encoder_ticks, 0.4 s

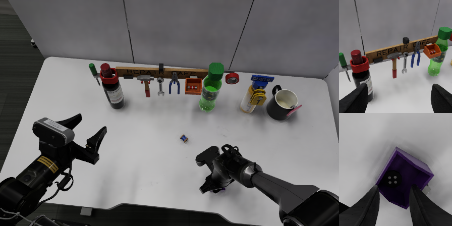R joints 40 103 -48 -3 43 2, 214 -138 50, -1 -2 -100, 62 -79 0, 30. L joints -23 38 -36 3 21 -3, 244 217 342, 88 -33 -34, -35 -94 0, 68. Camera -4 -7 938, 46 5 -89, 12 -99 0
2500,3219,1501,2020,2539,2069,30,1791,2475,1642,2079,2291,2018,68

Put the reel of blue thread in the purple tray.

2502,3165,1464,2024,2628,2069,29,1791,2475,1642,2079,2291,2018,68
